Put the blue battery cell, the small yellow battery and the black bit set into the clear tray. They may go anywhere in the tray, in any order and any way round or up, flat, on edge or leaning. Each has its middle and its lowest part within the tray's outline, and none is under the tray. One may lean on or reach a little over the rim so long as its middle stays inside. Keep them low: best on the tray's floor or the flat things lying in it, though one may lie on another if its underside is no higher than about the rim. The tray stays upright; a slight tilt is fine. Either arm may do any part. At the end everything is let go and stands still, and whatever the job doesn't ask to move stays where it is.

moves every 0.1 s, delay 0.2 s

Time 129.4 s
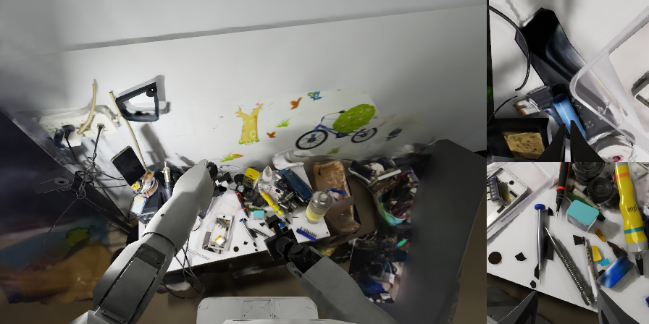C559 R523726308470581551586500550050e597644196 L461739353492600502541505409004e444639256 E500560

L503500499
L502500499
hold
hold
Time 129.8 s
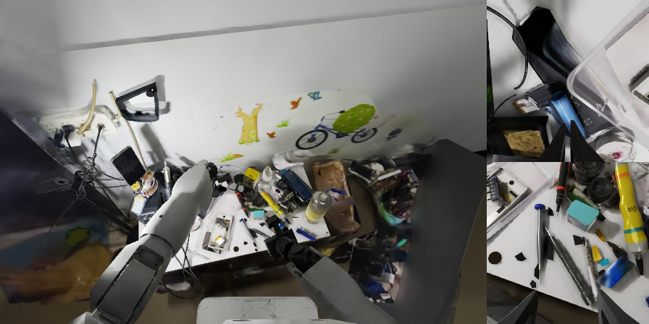C559 R523726308470581551586500550050e597644196 L461738352492600502541505409004e443639255 E500560

hold
L496506501498496501529
L491512502497491502529
L489516502495488502518
L493515504496488502500
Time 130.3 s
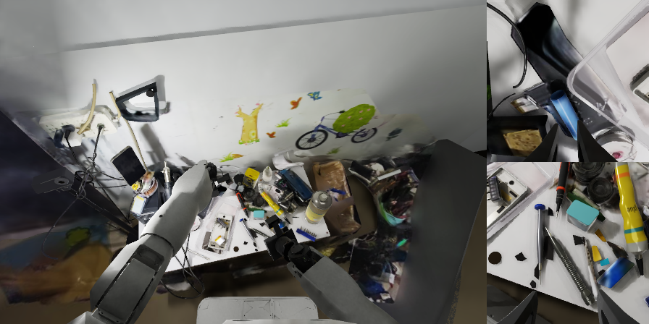C559 R523726308470581551586500550050e597644196 L460740352491600500543504410023e444639257 E500560

L497514502496488502500
L498515500496489503500
L499515497497489503500
L500514496499489503500
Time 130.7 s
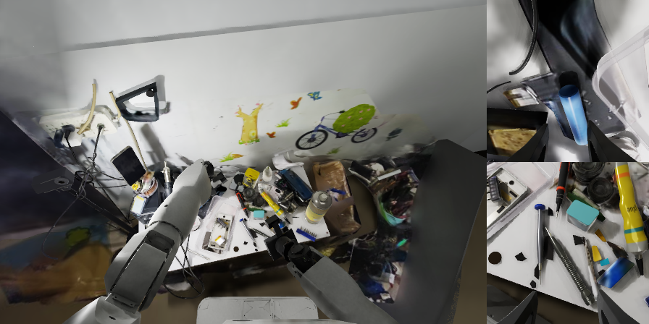C559 R523726308470581551586500550050e597644196 L454746352487599493557502418033e451636264 E500560

L501513495500490503500
L502514494501492503500
L503510495501494502500
L504507497500496500500
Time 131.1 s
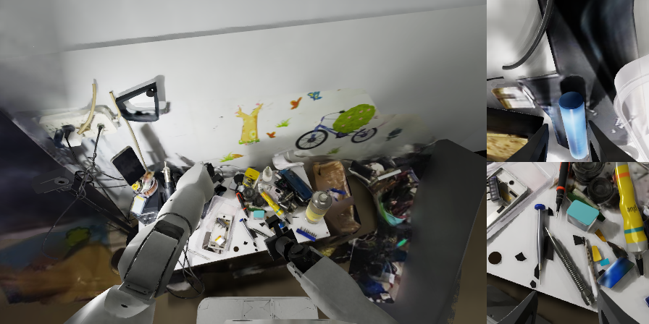C559 R523726308470581551586500550050e597644196 L452751351483598491568505427033e457633269 E500560

L502504499500498500475
L501502499500499500475
L502501500500500500486
L502501500500500500490
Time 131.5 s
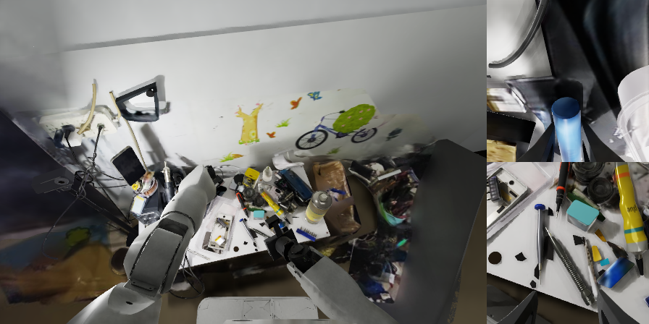C559 R523726308470581551586500550050e597644196 L452753350482598490571506430021e459632271 E500560

L502501500500500500490
L501502499500500500490
L502497501499503499490
L503493503498505498490
L504489505499508496490
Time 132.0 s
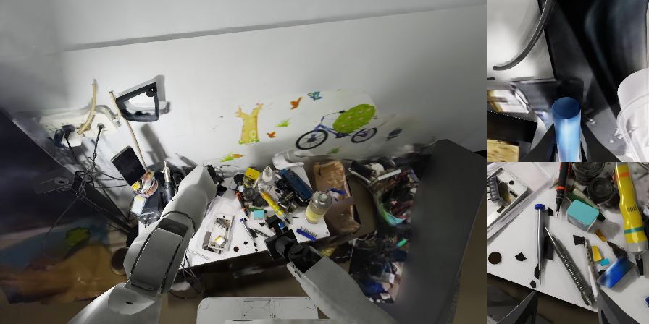C559 R523726308470581551586500550050e597644196 L453752351483598490571506429019e459632270 E500560

L500488507500510496490
L499487506501511497490e489510485
L500487504502512498490e490511482
L508487500502514500490
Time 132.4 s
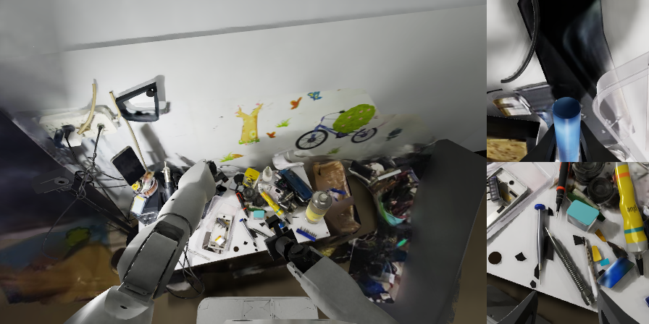C559 R523726308470581551586500550050e597644196 L456747353487599491562501422019e455634268 E500560

L512487497501516501490
L510486496500517503490
L511485495500517502490
L503491497500510502490
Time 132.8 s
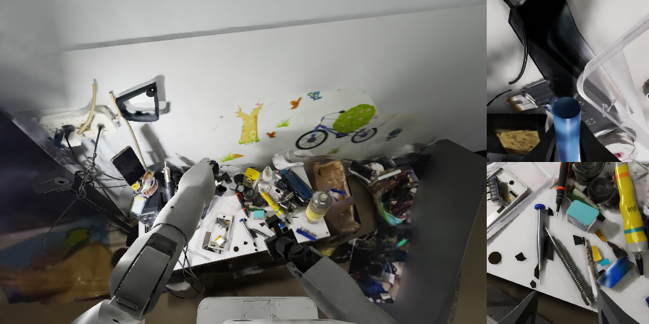C559 R523726308470581551586500550050e597644196 L458742353485599495547502412019e452637262 E500560

L498497500
L496502499
L498502499
L499502499
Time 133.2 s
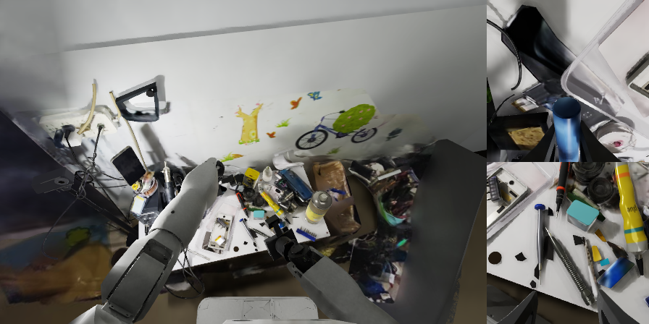C559 R523726308470581551586500550050e597644196 L462738352483599497534503406019e448638258 E500560

L499502499
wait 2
L509502495500508500490
L519502491499516500490
L526502488499519500490
L527503488500519500490
L526502489500519500490
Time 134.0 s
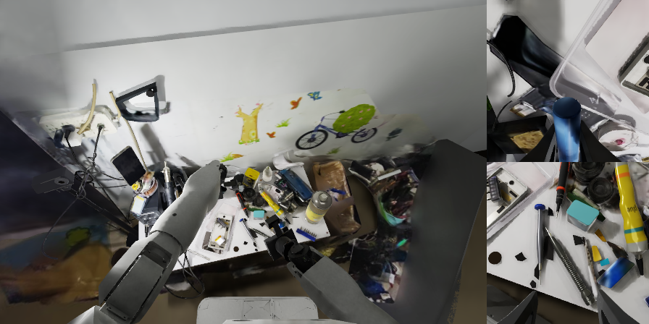C559 R523726308470581551586500550050e597644196 L465739349481598498520502402019e447639257 E500560

L525502489499519500490
L520504491499519500490
L519506492500519500490
L513514495500511500490
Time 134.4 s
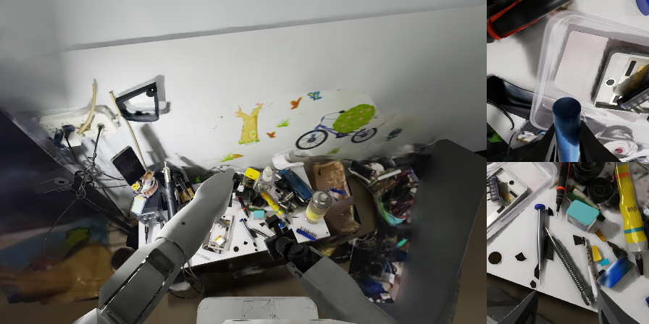C559 R523726308470581551586500550050e597644196 L475740345481598501496501400019e446640254 E500560

L508522498501503500490
L504527499
L506527499
L507515502500500499514
